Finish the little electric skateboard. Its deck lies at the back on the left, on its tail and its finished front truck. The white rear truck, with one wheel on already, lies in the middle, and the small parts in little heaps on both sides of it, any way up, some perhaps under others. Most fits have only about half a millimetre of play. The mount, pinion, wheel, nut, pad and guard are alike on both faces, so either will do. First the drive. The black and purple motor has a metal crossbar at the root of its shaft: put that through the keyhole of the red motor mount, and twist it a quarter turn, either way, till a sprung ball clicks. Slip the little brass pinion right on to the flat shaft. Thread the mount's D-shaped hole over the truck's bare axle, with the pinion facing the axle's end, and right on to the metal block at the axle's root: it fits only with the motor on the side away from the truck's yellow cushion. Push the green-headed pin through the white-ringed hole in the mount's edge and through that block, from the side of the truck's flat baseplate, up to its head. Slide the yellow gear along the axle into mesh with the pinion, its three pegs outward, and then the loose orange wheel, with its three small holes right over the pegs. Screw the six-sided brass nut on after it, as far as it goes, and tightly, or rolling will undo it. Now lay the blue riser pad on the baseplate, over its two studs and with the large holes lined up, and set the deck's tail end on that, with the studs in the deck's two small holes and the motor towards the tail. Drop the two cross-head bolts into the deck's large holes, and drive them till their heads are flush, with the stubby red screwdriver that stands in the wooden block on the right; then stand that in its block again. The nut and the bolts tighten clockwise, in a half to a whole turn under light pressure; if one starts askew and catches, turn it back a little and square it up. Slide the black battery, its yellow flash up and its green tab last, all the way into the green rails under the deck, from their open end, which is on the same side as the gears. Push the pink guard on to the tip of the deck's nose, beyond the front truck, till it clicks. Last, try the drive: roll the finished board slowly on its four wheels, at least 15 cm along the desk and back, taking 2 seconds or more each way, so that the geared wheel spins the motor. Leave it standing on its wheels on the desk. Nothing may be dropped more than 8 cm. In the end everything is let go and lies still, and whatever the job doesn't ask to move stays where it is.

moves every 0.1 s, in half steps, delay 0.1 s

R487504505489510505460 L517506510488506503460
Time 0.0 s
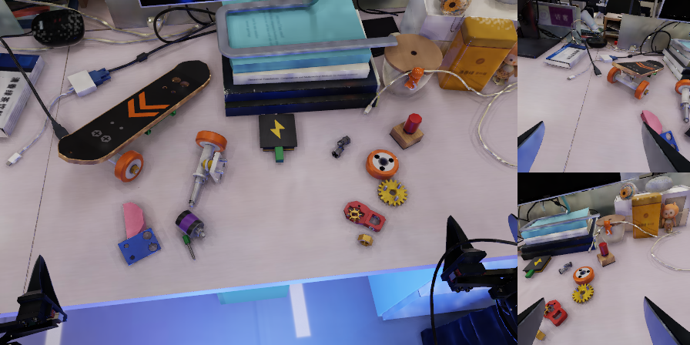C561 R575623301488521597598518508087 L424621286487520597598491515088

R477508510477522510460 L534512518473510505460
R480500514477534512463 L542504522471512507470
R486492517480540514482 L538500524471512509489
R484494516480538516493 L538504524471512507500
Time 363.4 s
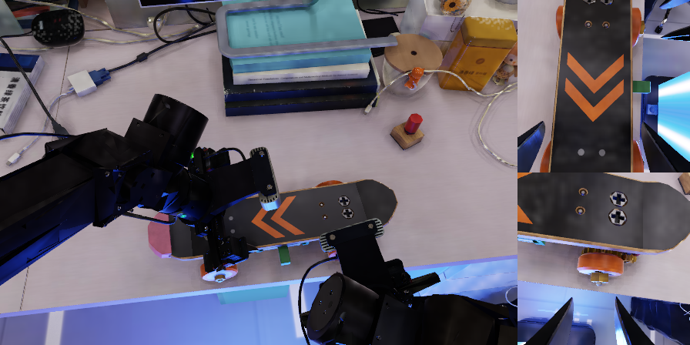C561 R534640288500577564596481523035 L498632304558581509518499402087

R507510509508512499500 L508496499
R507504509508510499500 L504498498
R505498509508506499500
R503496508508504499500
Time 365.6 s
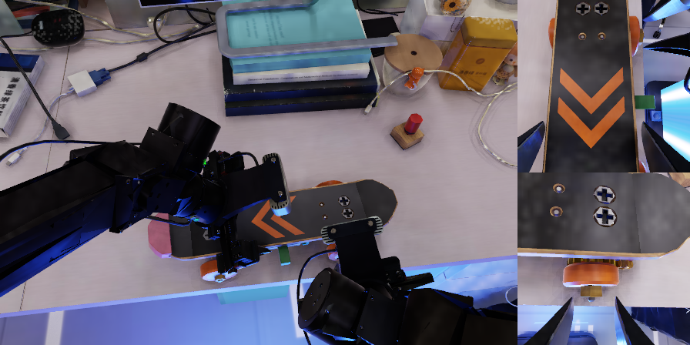C561 R535644292505574567597480514035 L503636305561578509514501401087

R497514506498500502500 L500506502
R496510502 L500506502500498502460
R494506499 L498506502500498502460
R496506498 L498504500500500502460
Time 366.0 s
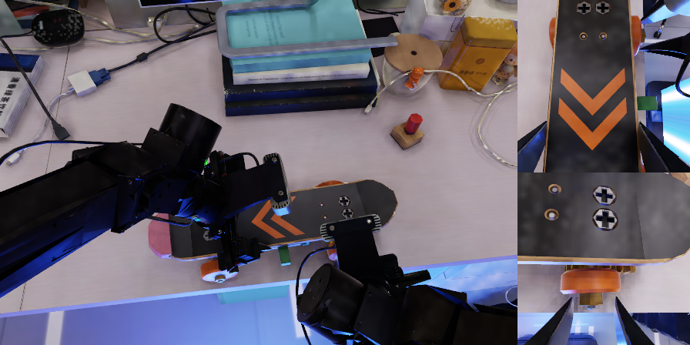C561 R536646294506574567597480513035 L503636305561578509514501401080

R496506498 L498504500500500502460
R496506496 L498504500500500502460
R496506496
R498504498
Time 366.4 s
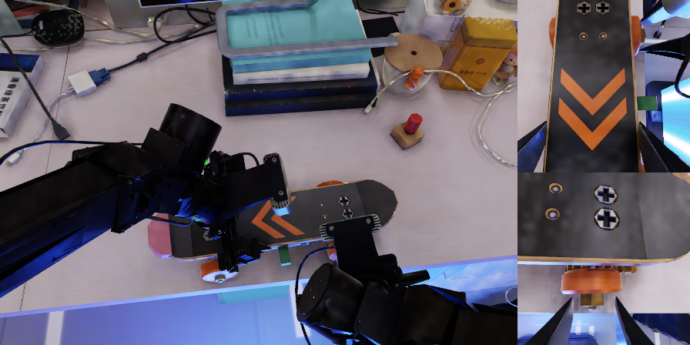C561 R535646293505574567597481514035 L503636305561578509514501401080

hold
L498504500
hold
L498502500
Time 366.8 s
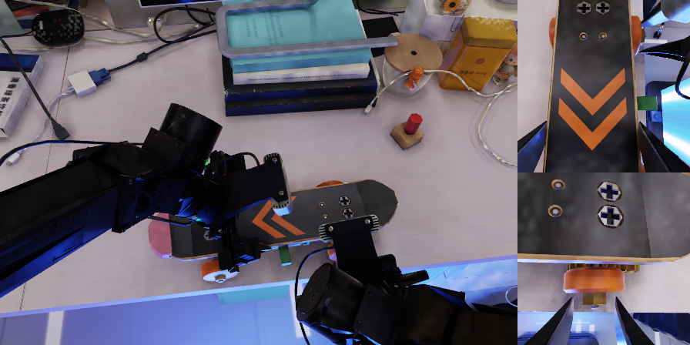C561 R535646293505575566597481514035 L503636305561579509514501401080

L496502500
L496504500
L498502500
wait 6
R500504502498500504500
R502506504497500510500
R500504504497500508465
R496498502500498504465
R498498502502498502479
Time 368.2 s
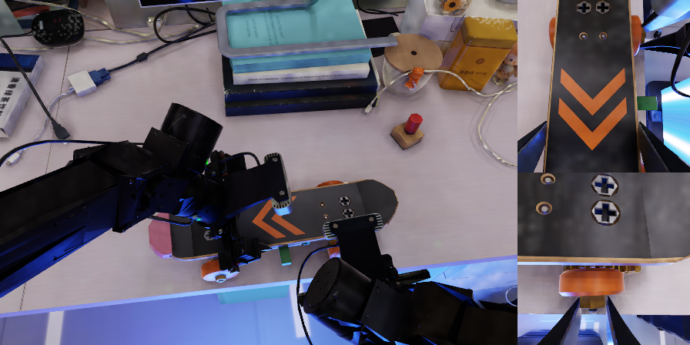C561 R535648294502576565598485515020 L503636305561579509514501401080

R498498502502500500481
R498496502502500500481
R498496502502500500481
R498498502499500510490
R498498502498500520490
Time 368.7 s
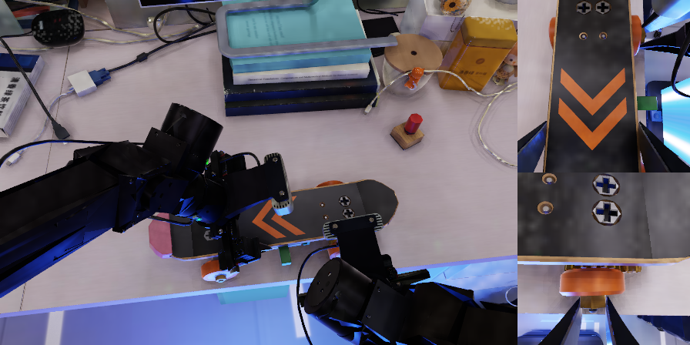C561 R536648294501576565598485515020 L503636305561579509514501401080

R494498499497500530490
R494498499497502532490
R494498499495502532490
R494498501495502532490
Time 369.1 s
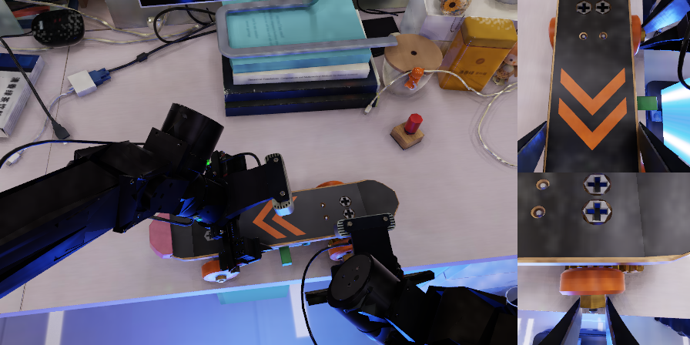C561 R535648293488577563599503516020 L503636305561579509514501401080

R494498501498502522490
R494496501499502512490
R494498501499502508490
R494498501499502508490
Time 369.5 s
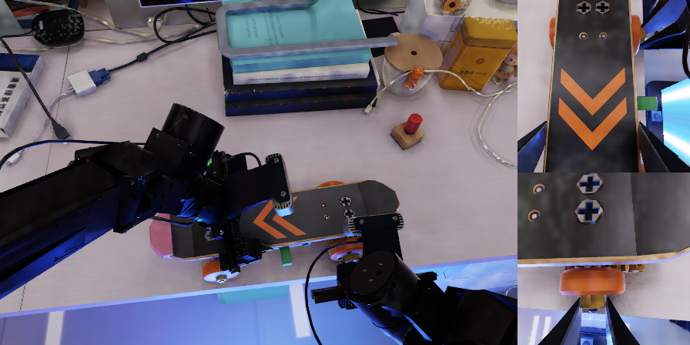C561 R535648293482576562598510516020 L503636305561579509514501401080

R494498501499502508490
R494498501499502506490
R494496501499502506490
R496498502499502506490
R496498502
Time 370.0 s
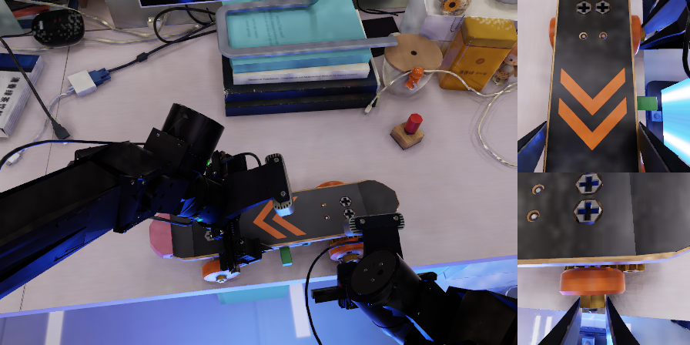C561 R535648293482576562598511516020 L503636305561579509514501401080

R496498502
R496498502
R498498502
hold
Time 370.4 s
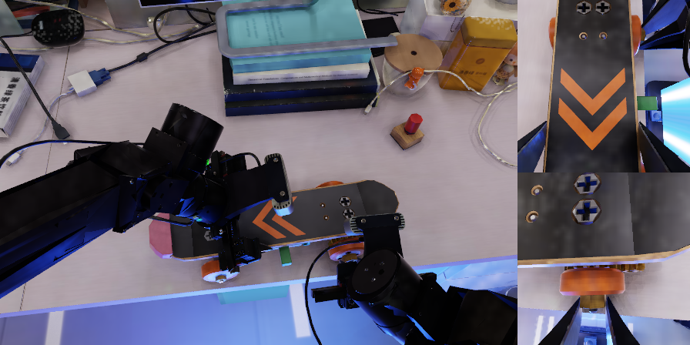C561 R535648293481576562598512515020 L503636305561579509514501401080

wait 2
R498496500499502510490
R496496500498502518490
R496496500498500522490
R496496500497500524490
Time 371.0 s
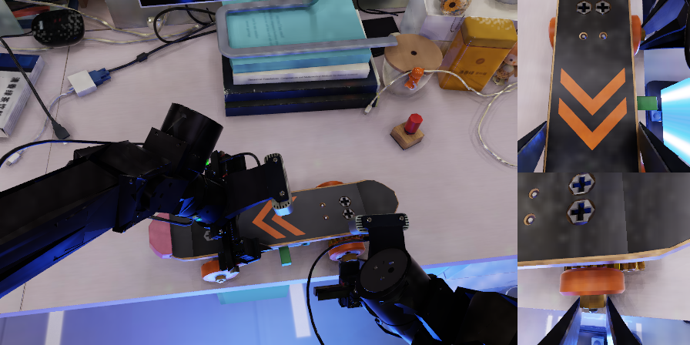C561 R534648293474575561597522514021 L503636305561579509514501401080

R498496500499500514490
hold
hold
hold
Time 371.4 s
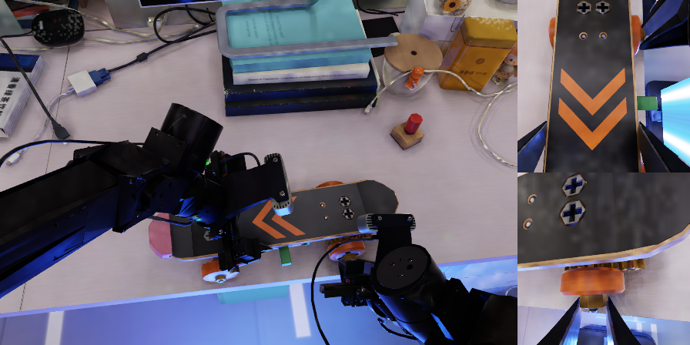C561 R534647293470574560595528513021 L503636305561579509514501401080

R498498500502498500516
R498498500502498500516
R500498500502498498513
R508508497499498492500
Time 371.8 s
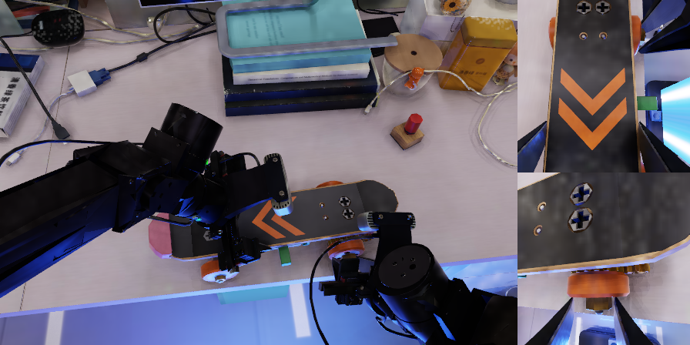C561 R533646294467573561594531513035 L503636305561579509514501401080

R508508497499498492500
R508508497499500492500
R508506497
R512488485
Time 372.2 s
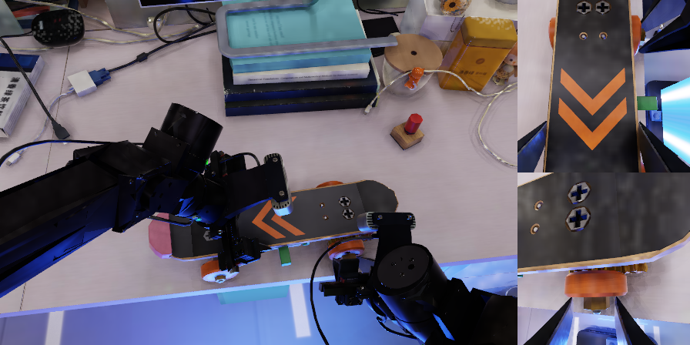C561 R534647294470573561595529513036 L503636305561579509514501401080

R515470471
R522462464
R528464463
R548468481492512497500
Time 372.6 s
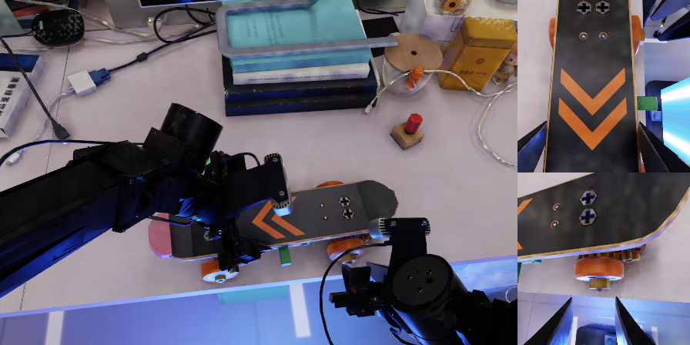C561 R537639288469573561595529514036 L503636305561579509514501401080

R565472497486520497500
R562480502486520497500
R560484502484518498500
R566482507482520500500
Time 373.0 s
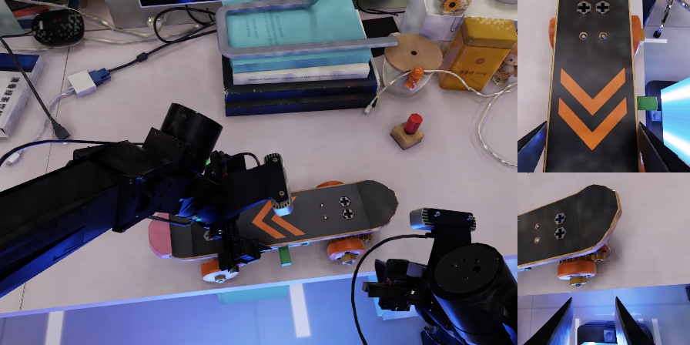C561 R548633289478577560596528499036 L503636305561579509514501401080

R562482506484518500500
R560482506484516498500
R560482506484516498500
R556480506486516499500
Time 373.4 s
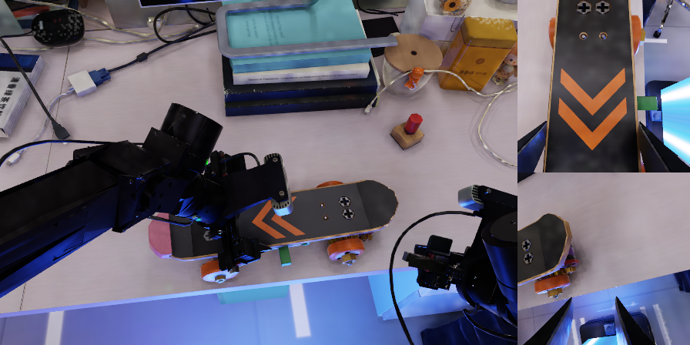C561 R561628293487582556595527482036 L503636305561579509514501401080

R532490499490508501500
R524492501490506501500
R526492501490506501500
R526490503492506501500
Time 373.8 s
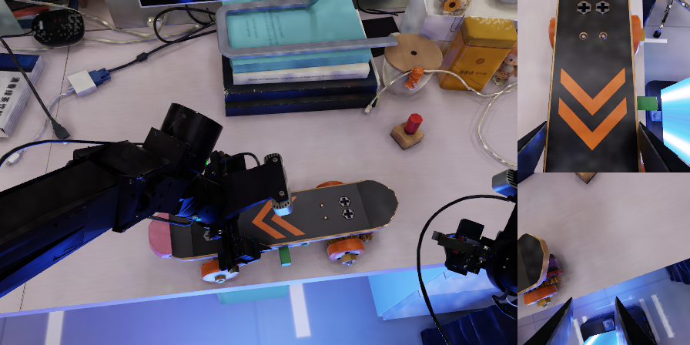C561 R568626294492585553593525474036 L503636305561579509514501401080

R520494500494504501500
R514496499494504501500
R510496499496504502500
R510496501496502504500
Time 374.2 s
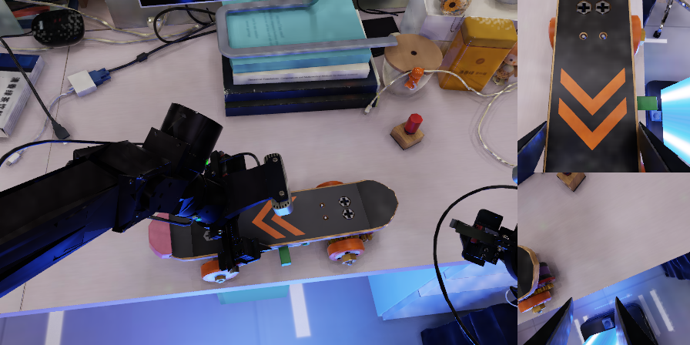C561 R572625294495586551592524469036 L503636305561579509514501401080

R510496501496502504500
R510496501496502502500
R506496499
hold
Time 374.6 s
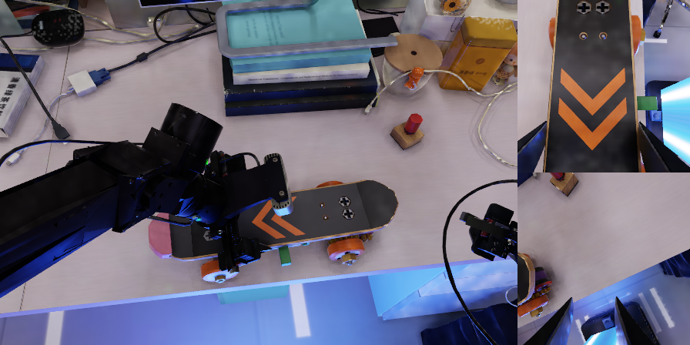C561 R575623295496587550591524466036 L503636305561579509514501401080

R496500498
R496500498
R496500498
hold
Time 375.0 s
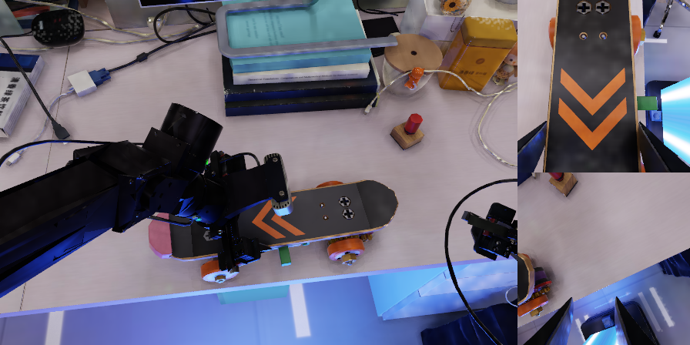C561 R575623295495587549591524467036 L503636305561579509514501401080

hold
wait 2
L498504500
L498508500
L506508503
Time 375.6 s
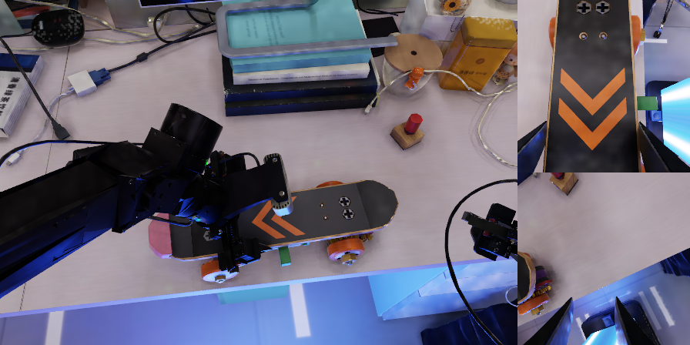C561 R575623295495587549591524467036 L503636305561578509514501401080

L510506503
L514506503
L514508503
L520506504
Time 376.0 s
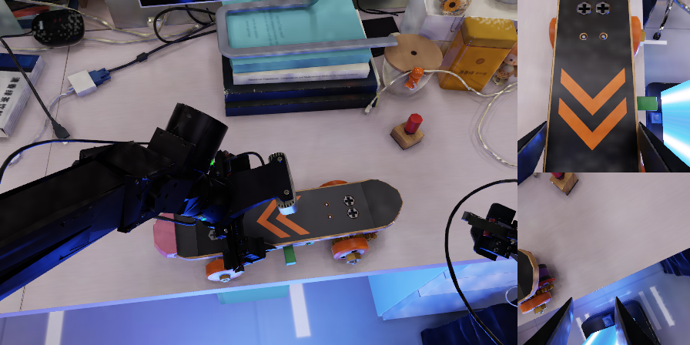C561 R575623295495587549591524467036 L505636305562578509514501401080

L526506505
L528506505
L528506505
L528506505
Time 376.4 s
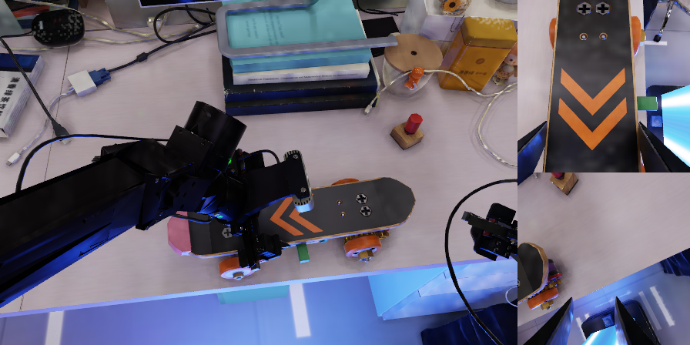C561 R575623295495587549591524467036 L511636306562578509514501401080

L528506505
L528506505
L528506505
L528506505
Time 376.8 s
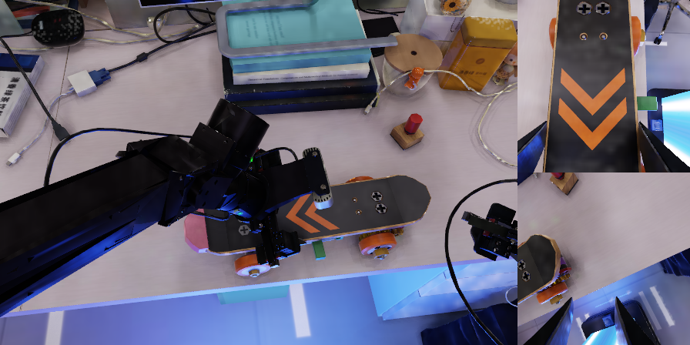C561 R575623295495587549591524467036 L517636307562578509514501401080

L528506505
L528506505
L526506505
L526506505
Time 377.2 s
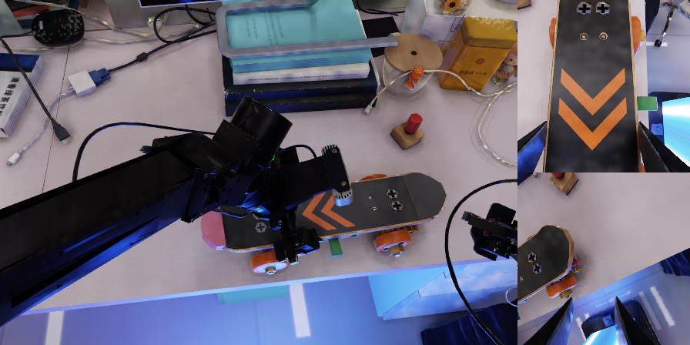C561 R575623295495587549591524467036 L522636308562578509514501401080

L528506505
L528506505
L526506505
L526506505
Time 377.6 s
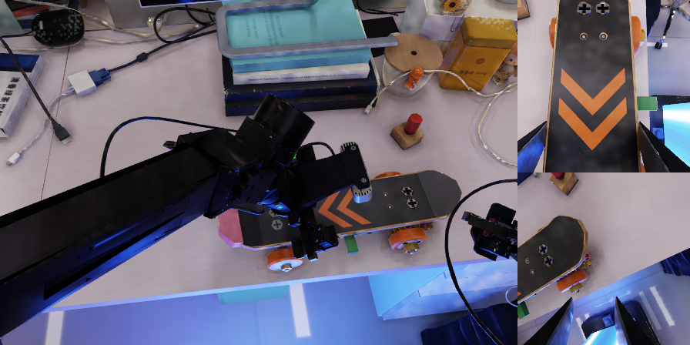C561 R575623295495587549591524467036 L528636309562578509514501401080

L528506505
L528506505
L526506505
L526506505
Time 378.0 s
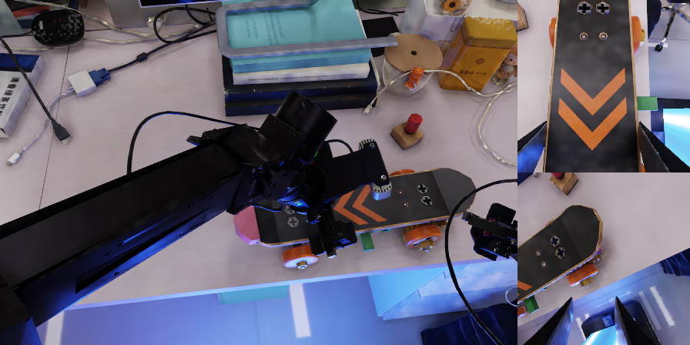C561 R575623295495587549591524467036 L534636310562578509514501401080

L526506505
L526506505
L526506505
L526506505
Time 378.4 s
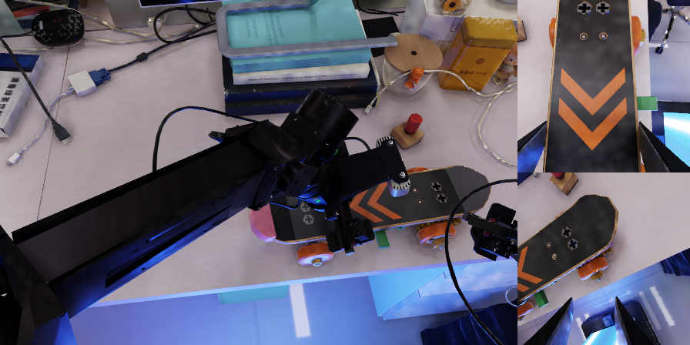C561 R575623295495587549591524467036 L540636311561578509514501401080

L520506502
L516508502
L508508501
L508506501
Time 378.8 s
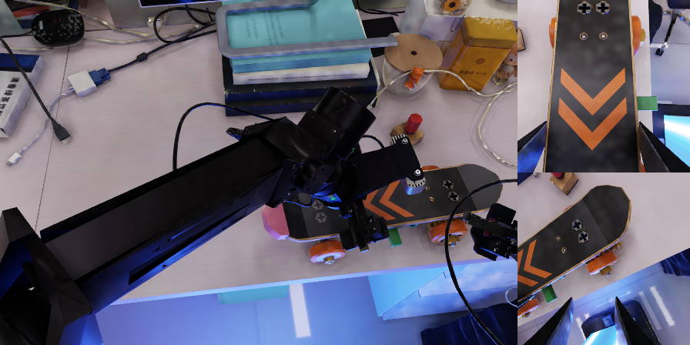C561 R575623295495587549591524467036 L543636312561578510515501401080

L510506501
L512508501
L514508501
L508508501
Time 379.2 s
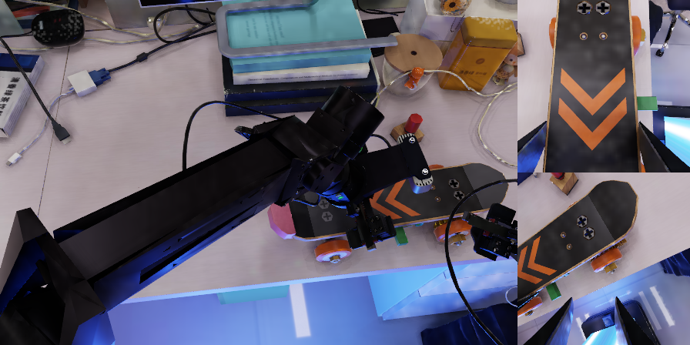C561 R575623295495587549591524467036 L546636312561578510515501401080

L502508500
L498508500
L498508500
L498508500
L498506500
L496506500
